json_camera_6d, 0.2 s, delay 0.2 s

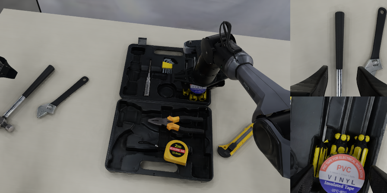R 155 -31 811, -2 35 94, 100 -6 4, 67. L -374 -70 746, 33 29 90, 84 33 -42, 37. Camera 715, 0 -53 -85
{"right": {"position": [0.155, -0.031, 0.811], "rotation": [-0.066, -0.936, 0.346, 0.998, -0.057, 0.038], "gripper": 0.067}, "left": {"position": [-0.374, -0.070, 0.746], "rotation": [0.420, -0.898, 0.132, 0.844, 0.333, -0.422], "gripper": 0.037}}

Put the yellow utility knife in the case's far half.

{"right": {"position": [0.162, -0.042, 0.768], "rotation": [0.008, -0.964, 0.265, 1.000, 0.009, 0.005], "gripper": 0.050}, "left": {"position": [-0.374, -0.071, 0.746], "rotation": [0.421, -0.898, 0.131, 0.843, 0.333, -0.423], "gripper": 0.038}}
